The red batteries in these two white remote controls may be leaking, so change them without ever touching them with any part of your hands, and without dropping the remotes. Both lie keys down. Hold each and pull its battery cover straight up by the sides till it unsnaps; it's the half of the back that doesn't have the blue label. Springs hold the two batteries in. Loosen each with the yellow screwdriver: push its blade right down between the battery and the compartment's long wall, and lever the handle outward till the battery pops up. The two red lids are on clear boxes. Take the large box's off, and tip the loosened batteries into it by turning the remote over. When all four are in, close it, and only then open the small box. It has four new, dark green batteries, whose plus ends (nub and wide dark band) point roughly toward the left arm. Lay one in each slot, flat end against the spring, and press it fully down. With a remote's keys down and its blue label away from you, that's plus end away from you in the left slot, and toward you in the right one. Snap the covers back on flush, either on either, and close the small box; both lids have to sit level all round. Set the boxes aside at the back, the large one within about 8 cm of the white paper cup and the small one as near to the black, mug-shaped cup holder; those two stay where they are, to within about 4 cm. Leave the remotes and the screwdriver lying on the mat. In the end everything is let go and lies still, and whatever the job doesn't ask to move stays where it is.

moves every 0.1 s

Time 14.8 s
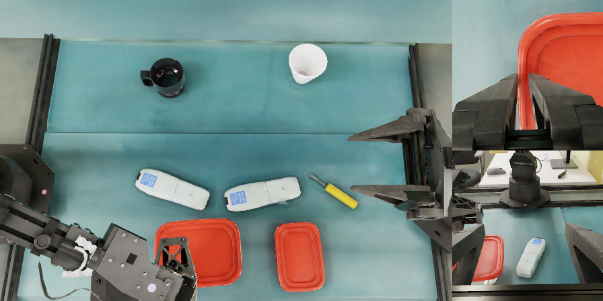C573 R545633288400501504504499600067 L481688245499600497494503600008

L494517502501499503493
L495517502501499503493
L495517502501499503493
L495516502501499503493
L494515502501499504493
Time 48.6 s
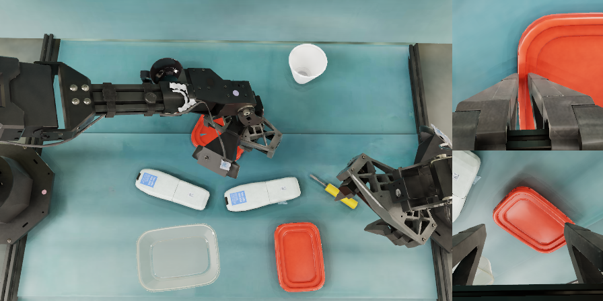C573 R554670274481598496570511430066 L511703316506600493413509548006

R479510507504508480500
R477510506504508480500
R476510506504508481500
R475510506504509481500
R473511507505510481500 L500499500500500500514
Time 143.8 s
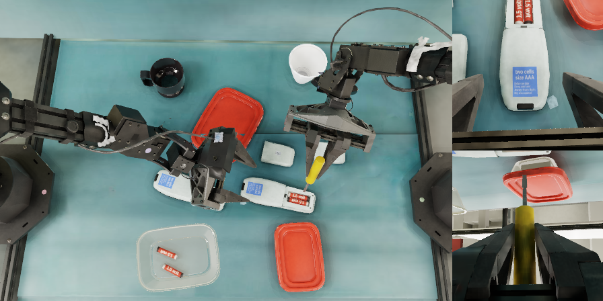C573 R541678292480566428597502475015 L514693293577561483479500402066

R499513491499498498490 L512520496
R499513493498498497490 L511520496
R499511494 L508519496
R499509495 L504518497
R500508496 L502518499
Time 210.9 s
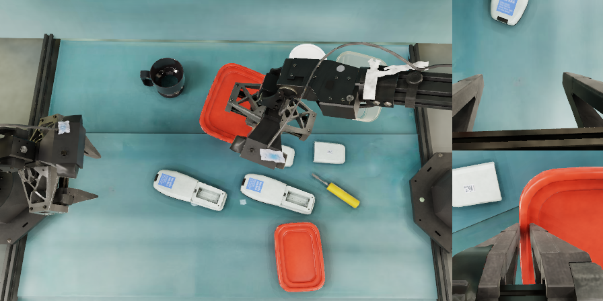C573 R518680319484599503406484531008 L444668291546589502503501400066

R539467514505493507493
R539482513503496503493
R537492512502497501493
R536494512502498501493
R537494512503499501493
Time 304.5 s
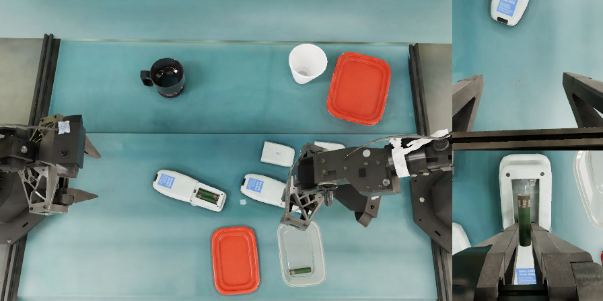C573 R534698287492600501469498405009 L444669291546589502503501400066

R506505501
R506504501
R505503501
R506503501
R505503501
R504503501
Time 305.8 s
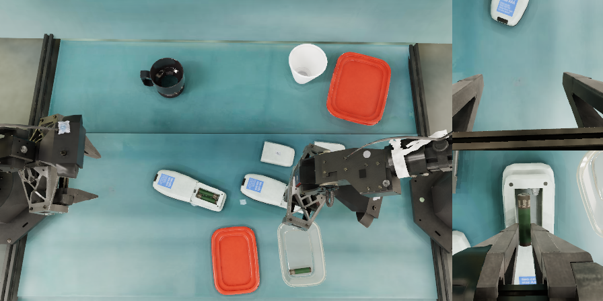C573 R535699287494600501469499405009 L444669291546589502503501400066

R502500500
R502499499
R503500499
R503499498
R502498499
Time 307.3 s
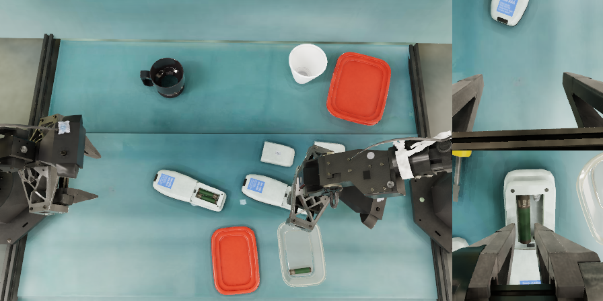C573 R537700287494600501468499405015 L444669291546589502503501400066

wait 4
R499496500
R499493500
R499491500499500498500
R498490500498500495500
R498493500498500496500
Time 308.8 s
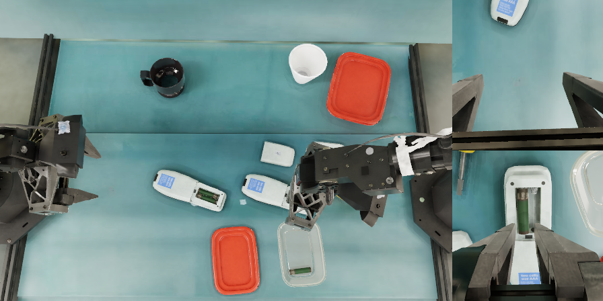C573 R537696287499600499469499405015 L444669291546589502503501400066

R500502501
hold
hold
hold
hold
R500500500500500500485
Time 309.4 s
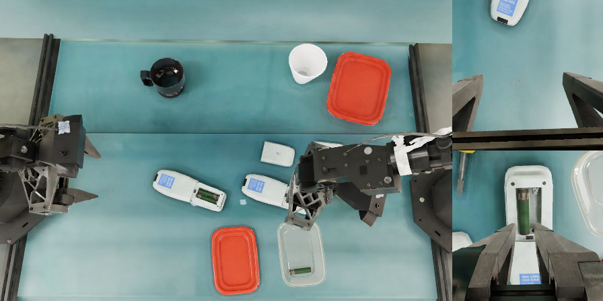C573 R537696287499600499468499405010 L444669291546589502503501400066

R500500500500500500485
R499500500500499500495
hold
hold
hold
R498504501
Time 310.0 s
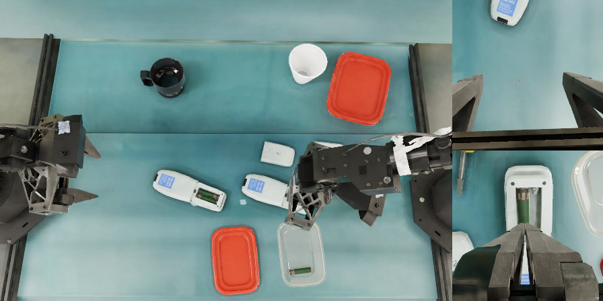C573 R537696287499600499469499405000 L444669291546589502503501400066

R495506502500501499500
R494506503
R497506502
R499506500
R501506500
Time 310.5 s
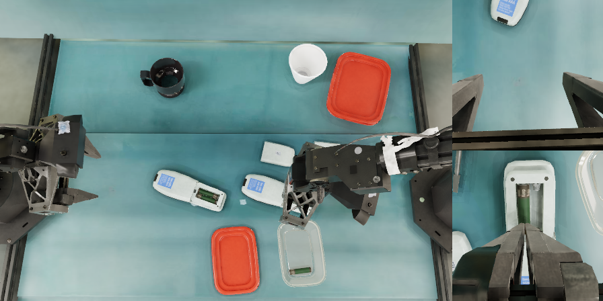C573 R535699287500600499468499405000 L444669291546589502503501400066

R502507500
R504508500
R507509499
R507508499
R507506500
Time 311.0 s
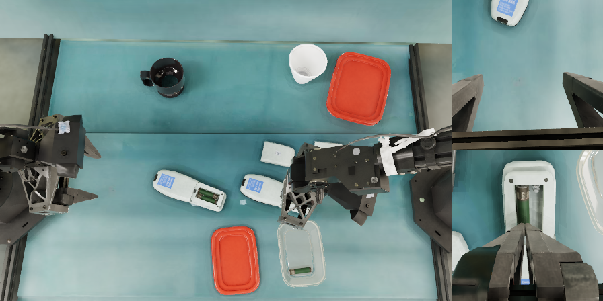C573 R534700287498600499468498405000 L444669291546589502503501400066

R507505500
R507504500
R507504499
R506504499
R506504500
R505503500
R505503500
R506504499
R506504499
R505503500
R506504500
R506503500
R505503500
R505503500
R506504499
R506503500
R505503500
R506503499
R505503500
R504499500
R502494500
R502487500
R501481500
R496478500
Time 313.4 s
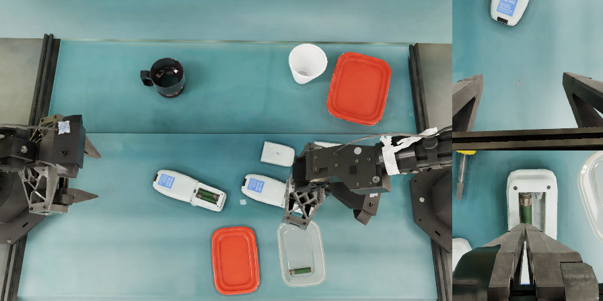C573 R537698287503600499468500405000 L444669291546589502503501400066

R494478500
R494484500501523503500
R495488500501546502500
R494491499501558502500
R495491500501560503500
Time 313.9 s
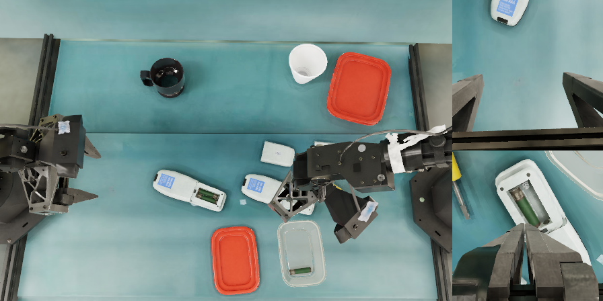C573 R537696288503600499422502438000 L444669291546589502503501400066

R494492499501560503500
R494492499501560503500
R494492499501560503500
R494492499501560503500
R493492499501560503500
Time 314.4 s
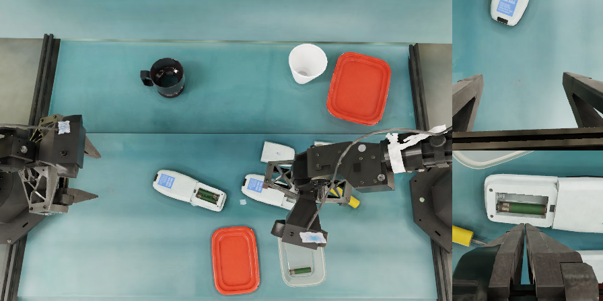C573 R537695289503600500405503532000 L444669291546589502503501400066

R493492498501561503500
R493493498501561503500
R493493499501560503500
R495493484500540506519
R496493469501521509519
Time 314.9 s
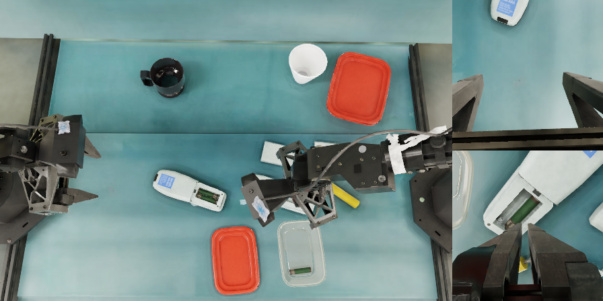C573 R538695287502600501463500593010 L444669291546589502503501400066

R500494457501509510514
R501494466501504508500
R501494468500504508500
R501493466499506509500
R503494460498506510500
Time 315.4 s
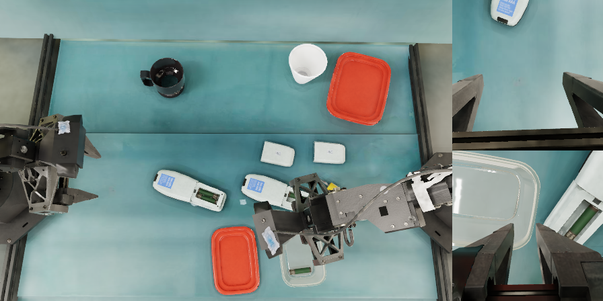C573 R539695272492600502475496597018 L444669291546589502503501400066

R502494466498504508500
R500494472498503507500
R500494476497504507500
R500494477497504506500
R500494479497502506500
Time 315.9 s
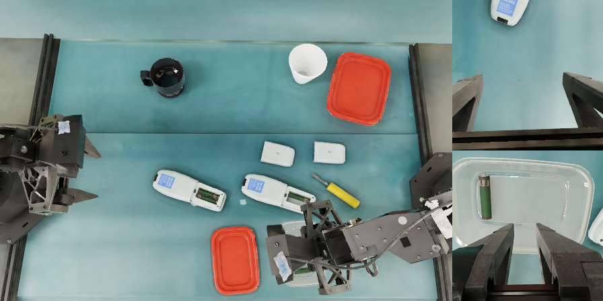C573 R540695261485599500483497599018 L444669291546589502503501400066

R500494483498501505500
R499494486498501505500
R499494487498501504500
R499494488498501504500
R500494488498501504500
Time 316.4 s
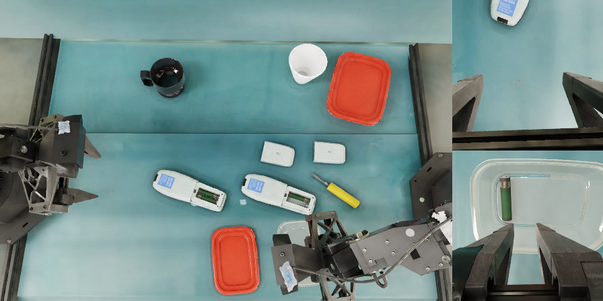C573 R541695256482598499486498599018 L444669291546589502503501400066

R499494487498501504500
R498494490498500504500
R498494493499499503500
R498495496
R499495497
R498494496
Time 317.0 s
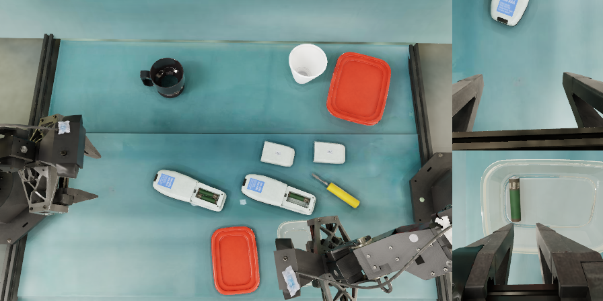C573 R541695254481598499487499599018 L444669291546589502503501400066

R498494496
R498495497
R499497498
R499498499
hold
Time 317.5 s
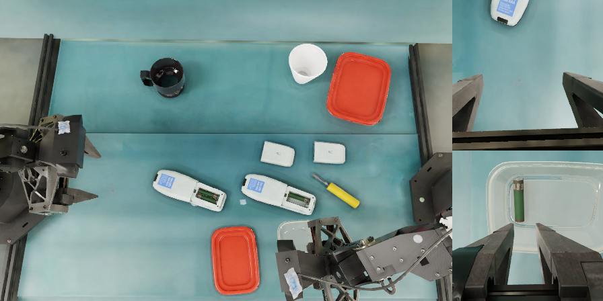C573 R541694253479598498487499599018 L444669291546589502503501400066

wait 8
R498507498492501501500
R496514496485501502500
R497513501488502502500
R499515504495504500500
R503518502
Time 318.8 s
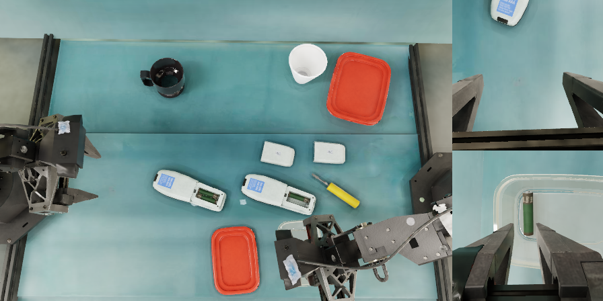C573 R539697252475596485487512598018 L444669291546589502503501400066

R504516501
R504515501
R504515500
R505514501
R505514500
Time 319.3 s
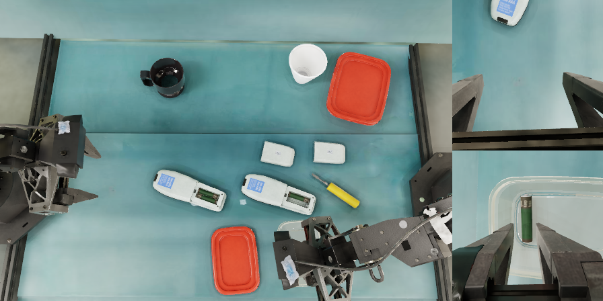C573 R538700252475596485487512599018 L444669291546589502503501400066

R505514500
R505514500
R505514501
R505511501
R506510502
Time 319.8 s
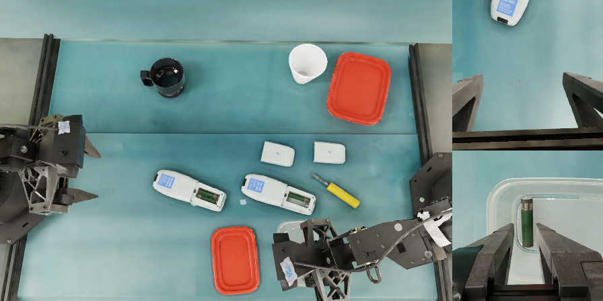C573 R538703251475596485488512599018 L444669291546589502503501400066

R505508502
R505508502
R505507502
R505507502
R504505501500500498482
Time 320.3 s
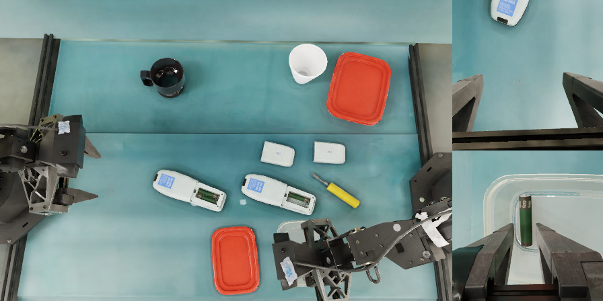C573 R539704251476596486488512599013 L444669291546589502503501400066

R502503501500499499482
R502502501500500499491
R501502501500500499492
R501502501500500499492
R501501501
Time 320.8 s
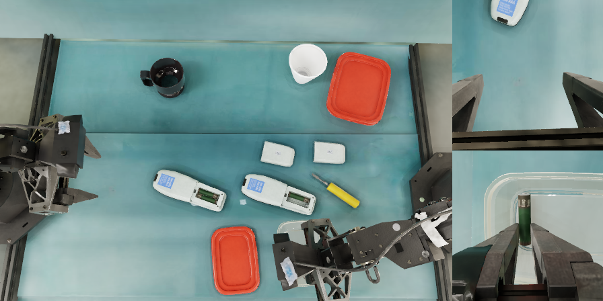C573 R539704251476596485487512598009 L444669291546589502503501400066

R502502501
R501502501
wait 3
R499497500
R498494500
R497489501
R494483500
R493470502
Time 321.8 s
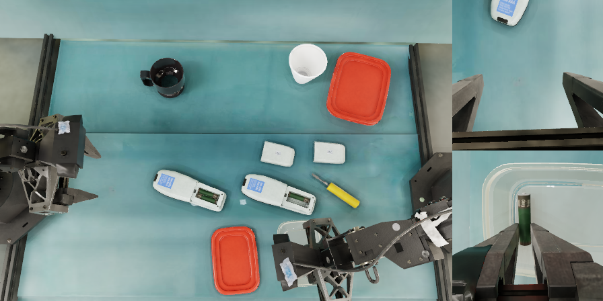C573 R541703252481597486487511598009 L444669291546589502503501400066

R490457502499501504492
R490458515500507502492
R491466528501512500492
R491475528501511500492
R492481531501512499492
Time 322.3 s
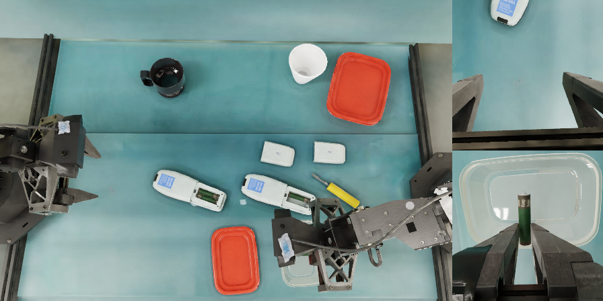C573 R542693261484598490498509600009 L444669291546589502503501400066

R493484534502514497492
R493486538502516496492
R493487538502516496492
R493488526502511498492
R493490521502510498492
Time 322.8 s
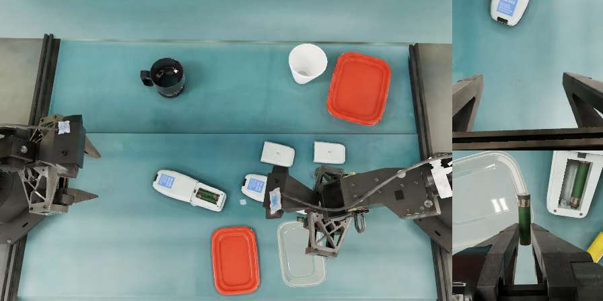C573 R543691275493600496518505598009 L444669291546589502503501400066

R493492520502509498492
R493492521501509498492
R494493519501508498492
R493497513501506499492
R493500508501504499492
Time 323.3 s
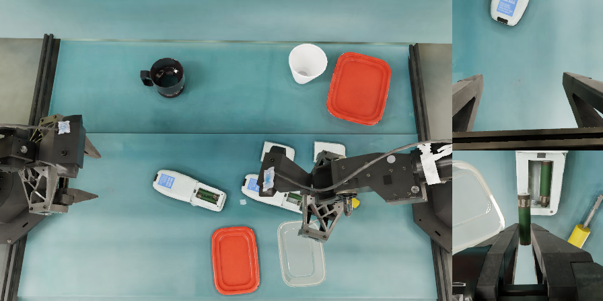C573 R543692282499600499528502596009 L444669291546589502503501400066

R493501506501503499492
R493500505501503499492
R492500505
R493501506500503500492
R492499505
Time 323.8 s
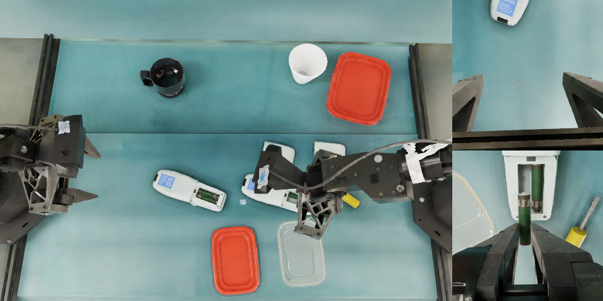C573 R544695283504600499531499595009 L444669291546589502503501400066

R492496504
R492494502
R492494501
R492494501
R492494501
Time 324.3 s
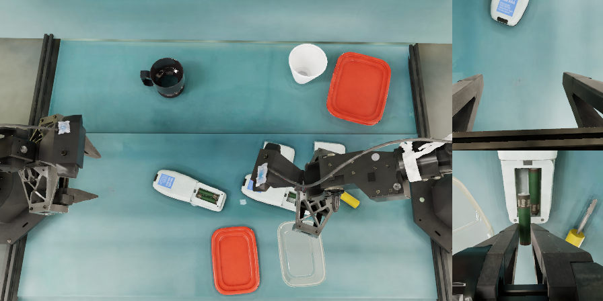C573 R543695284504600499531499595009 L444669291546589502503501400066

R494495501
R496496501
R497497501
R498498500
R499498500
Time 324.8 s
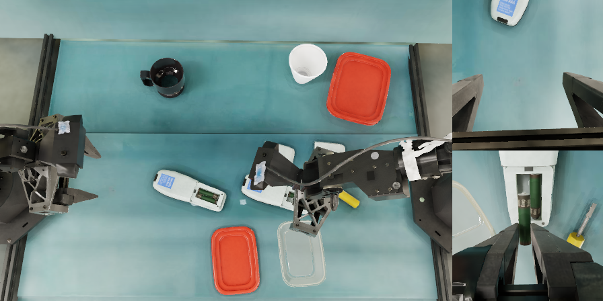C573 R542694284503600499532500595009 L444669291546589502503501400066

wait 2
R499502500500500497492
R498506499499501494492
R499507499499501494492
R501509500500500497492
R501510500
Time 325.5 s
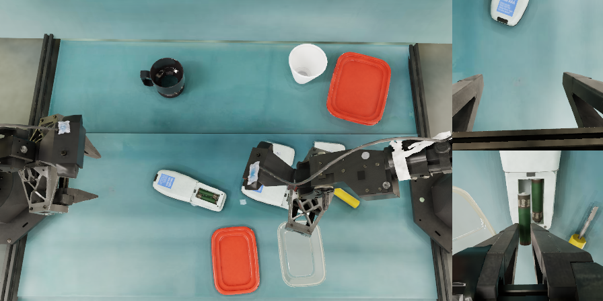C573 R540695284506600499532499595009 L444669291546589502503501400066

R502509500
R504510500
R504511500
R505512500
R506512500500500497492
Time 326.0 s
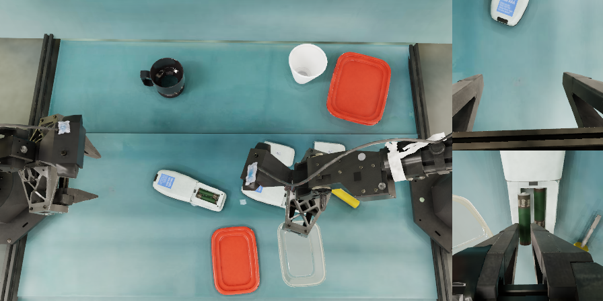C573 R539696284505600499532500595009 L444669291546589502503501400066

R507510500500500497492
R508509500500500497492
R508508500500500497492
R508507500500500497492
R508507500500500497492
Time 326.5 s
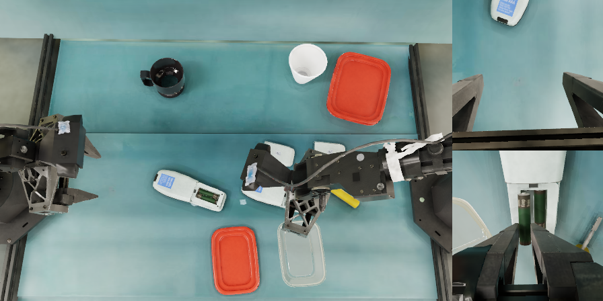C573 R539697284505600499532500595009 L444669291546589502503501400066

R508507500500500497492
R506506500
R504504500
R501502500
hold
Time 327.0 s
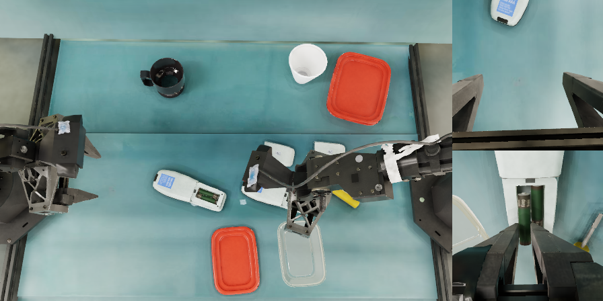C573 R541699284507600499532499595009 L444669291546589502503501400066

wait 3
R498500501
R496499501
R494498501
R493497502
R492497502
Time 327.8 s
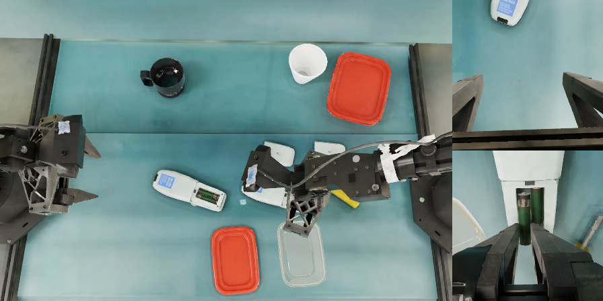C573 R541699284508600499533499594009 L444669291546589502503501400066

R492497501
R493497501
R493497501
R494497501
R494496501
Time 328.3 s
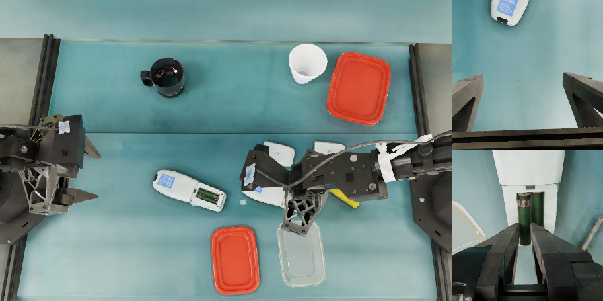C573 R540700284508600499533499594009 L444669291546589502503501400066

R494497501
R495497501
R496497501500500501514
R498498500500500500506
hold
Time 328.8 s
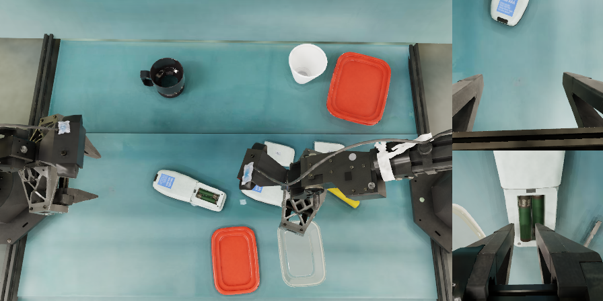C573 R539699285508600499533499594016 L444669291546589502503501400066

hold
hold
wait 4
R499496500
R500493500
R499491500501499504500
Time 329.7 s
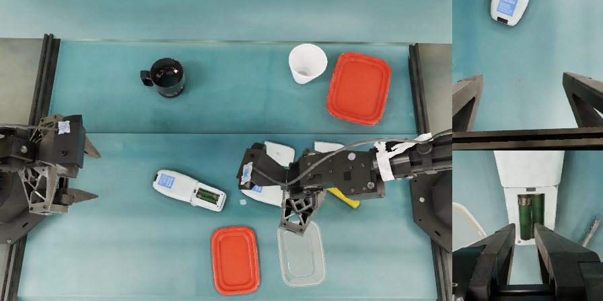C573 R539698285508600499533499594015 L444669291546589502503501400066

R498489500502499509500
R499490499502499508500
R502495499501500504500
R503498497
R504498497
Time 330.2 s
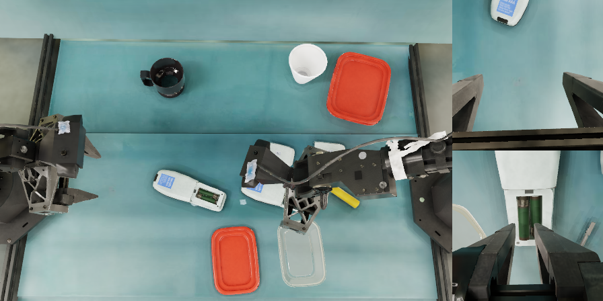C573 R538696286502600501533499595015 L444669291546589502503501400066

R504499498
R504499498
R502498498
R501499498
hold
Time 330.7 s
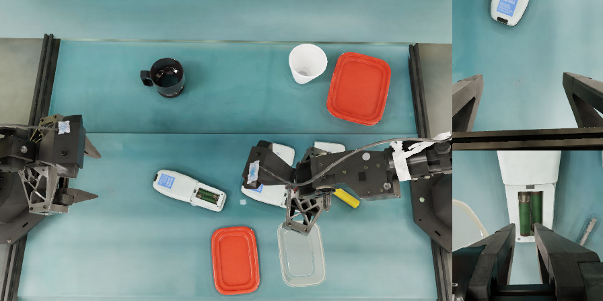C573 R538696285501600501533499595015 L444669291546589502503501400066

hold
hold
hold
R500500500500500500485
R501500500500500500485
R501499500500500500495
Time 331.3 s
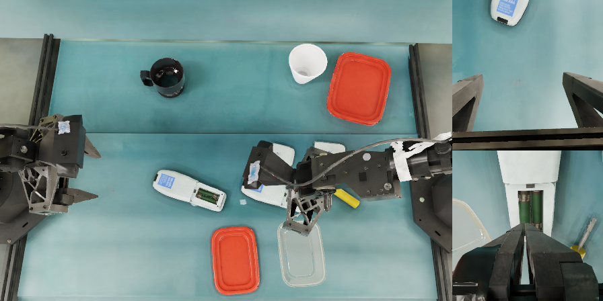C573 R538696285501600501533499595000 L444669291546589502503501400066

hold
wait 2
R503504499
R506508499
R507509498499499500500
R506507499
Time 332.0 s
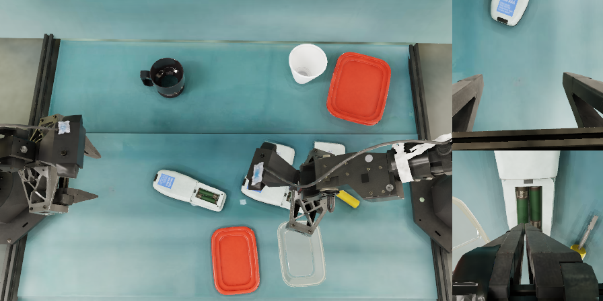C573 R540698285501600500533499595000 L444669291546589502503501400066

R503506500
R501506500
R502507500
R503508500
R504509500
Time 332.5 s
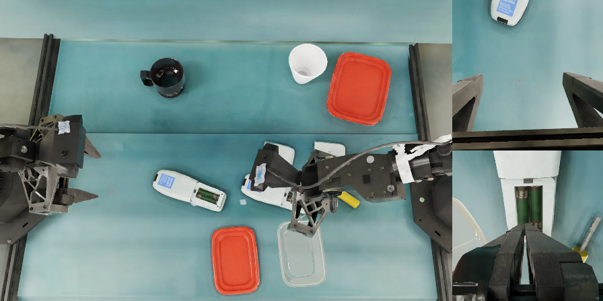C573 R541699285500600500532500595000 L444669291546589502503501400066

R504510500
R504508500
R504508500
R503507500
R503507500
R503506500
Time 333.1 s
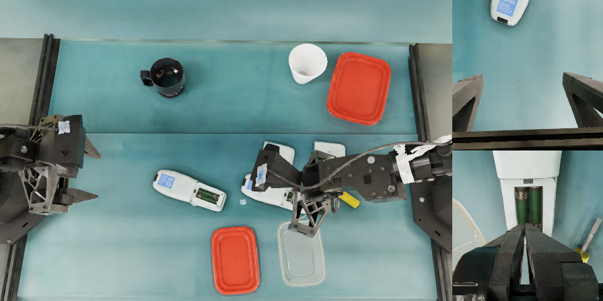C573 R541700285499600500532500595000 L444669291546589502503501400066

R503506501
R502504500
R502504500
R501503500
R501503500
R501503500
R502503500
R502503501
R502503500
R502503500
R501503500
R501503500
R501503501
R500499500
R498495500
R497480500
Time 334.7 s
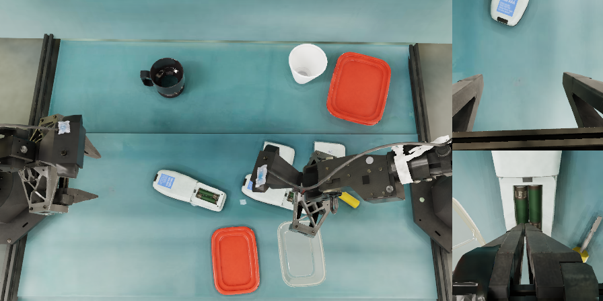C573 R542700285502600500532499595000 L444669291546589502503501400066

R496467501
R494465500
R492470500
R500483513498496507540
R507492526497493511540
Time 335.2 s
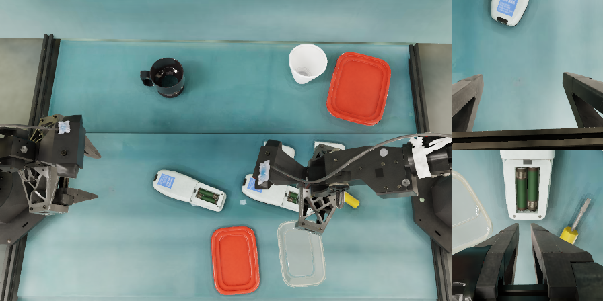C573 R543692286500600499527501596019 L444669291546589502503501400066

R512498534496494512540
R515500536498495513530
R516501535500495513516
R516501533502495513507
R510500524501497509500
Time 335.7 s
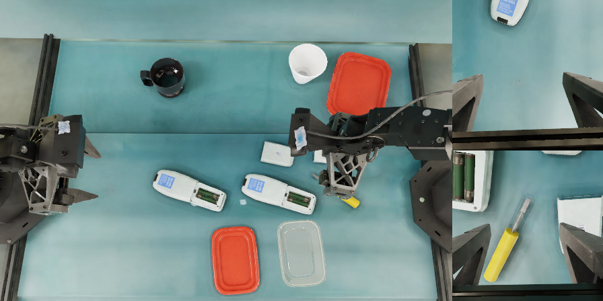C573 R551693301483599496515506599058 L444669291546589502503501400066

R508500520502499508500
R508501518503499507500
R507500517504499506500
R506500515503500505500
R504499512502499505500
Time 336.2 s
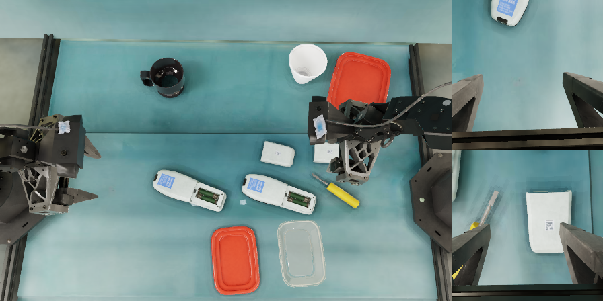C573 R554694308476597500511503599058 L444669291546589502503501400066

R503499511502500504500
R503499510502500503500
R503500509502500503500
R503499509502500503500
R503499509502500503500
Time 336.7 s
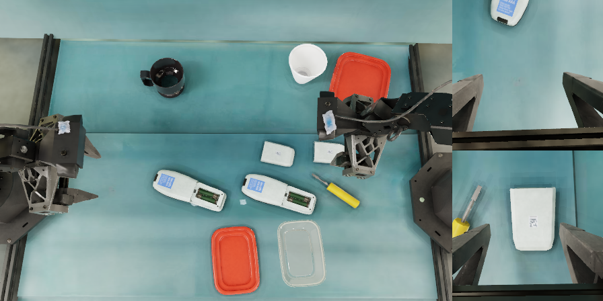C573 R556695311472596502509500600058 L444669291546589502503501400066

R501499506
R500499504
R499498502
R499498502
R499498502
R498498502
R499499501
R499499501
R499499502
hold
